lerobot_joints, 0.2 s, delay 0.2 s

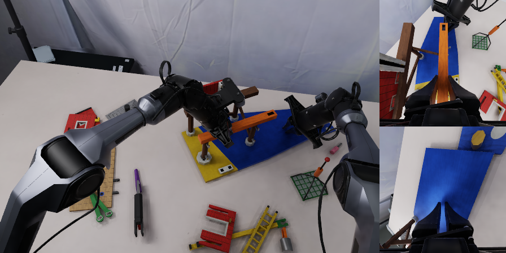R joints -4 148 -122 26 57 31, 566 -267 25, 30 33 -89, -67 -59 -44, 8. L joints -34 136 -120 -16 53 30, 455 -73 126, 28 -44 -85, -85 -53 -1, 22. Camera -16 -55 734, 60 10 -79, 16 -99 0
{"right_j1.pos": -4.2, "right_j2.pos": 147.7, "right_j3.pos": -121.5, "right_j4.pos": 25.5, "right_j5.pos": 56.6, "right_j6.pos": 30.6, "right_grip.pos": 8, "left_j1.pos": -34.0, "left_j2.pos": 135.7, "left_j3.pos": -120.4, "left_j4.pos": -16.3, "left_j5.pos": 52.9, "left_j6.pos": 30.1, "left_grip.pos": 22}

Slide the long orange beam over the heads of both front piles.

{"right_j1.pos": -4.4, "right_j2.pos": 149.1, "right_j3.pos": -122.4, "right_j4.pos": 25.1, "right_j5.pos": 56.3, "right_j6.pos": 30.4, "right_grip.pos": 8, "left_j1.pos": -33.5, "left_j2.pos": 135.0, "left_j3.pos": -119.0, "left_j4.pos": -17.3, "left_j5.pos": 52.0, "left_j6.pos": 30.8, "left_grip.pos": 37}
